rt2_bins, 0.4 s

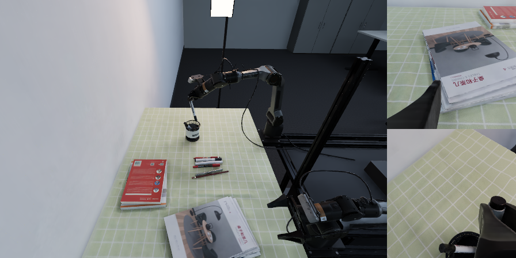R 483 -314 240, 60 -39 -69, -66 -74 -16, 14. L 169 301 125, 94 3 -33, 3 -100 0, 100. Camera 440 643 771, 2 -79 -61, -100 -3 1

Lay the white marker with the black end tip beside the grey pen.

0 119 168 123 129 143 155 234 128 128 128 128 128 128 0
